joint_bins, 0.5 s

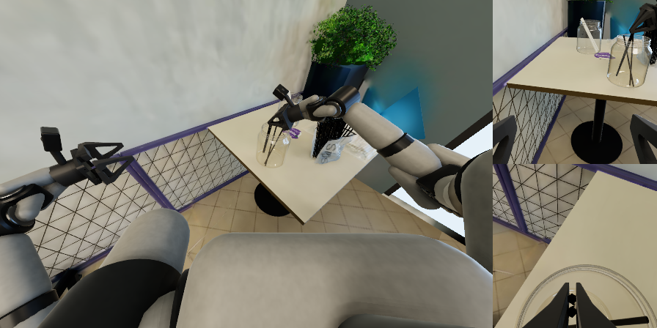R joints -35 42 -23 -120 35 50 -32, 584 -39 211, 44 70 -56, 87 -48 9, 5. L joints 33 38 76 -121 55 30 -82, 372 425 231, 75 -66 -6, -66 -75 1, 89. Torso joints 520. Base. Camera 65 58 498, 70 1 -72, 1 -100 0

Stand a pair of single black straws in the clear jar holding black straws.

129 128 128 127 127 128 129 9 128 128 128 128 128 128 128 252 128 128 128 128
